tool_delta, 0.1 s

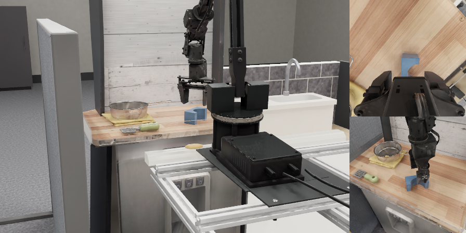R 50 218 1007, 1 100 1, 87 -1 -50, 50. Camera 273, 0 25 97, 100 0 0

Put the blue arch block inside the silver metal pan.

R500503500500499501499
